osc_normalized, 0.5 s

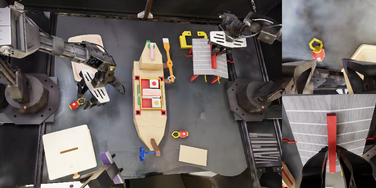R 171 -271 138, 1 2 -100, -10 -100 -2, 14. L -26 272 61, -35 39 -85, -86 -49 13, 44. Camera -255 197 861, 31 -18 -93, -4 -98 18

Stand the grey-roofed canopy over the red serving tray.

[0.000, 0.000, -0.001, 0.000, 0.000, 0.000, 1.00, 0.068, 0.052, -0.008, 0.089, -0.125, 0.096, -0.69]
